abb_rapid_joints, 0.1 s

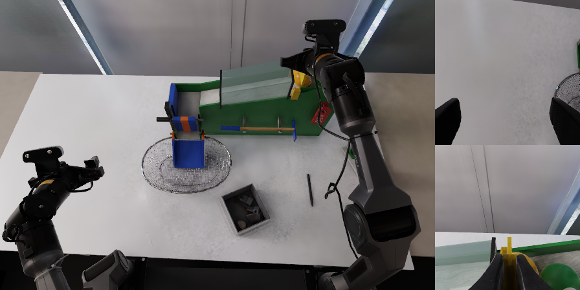R joints 17 106 -118 -13 51 16, 525 -190 385, 83 2 -55, 4 -100 2, 12. L joints 36 49 -41 -30 44 36, 243 391 266, 75 17 -64, 22 -97 0, 81. Camera 3 0 875, 46 5 -89, 6 -100 -2
T_ROB_R: MoveAbsJ [17.1,106.2,-117.7,-13.0,50.9,15.8], vmax, fine, tool0;
T_ROB_R: g_MoveTo 11.9;
T_ROB_L: MoveAbsJ [36.3,49.2,-41.1,-30.0,43.8,35.9], vmax, fine, tool0;
T_ROB_L: g_MoveTo 81.0;

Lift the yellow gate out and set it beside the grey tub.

T_ROB_R: MoveAbsJ [18.4,96.5,-105.4,-13.8,50.1,17.5], vmax, fine, tool0;
T_ROB_R: g_MoveTo 0.0;
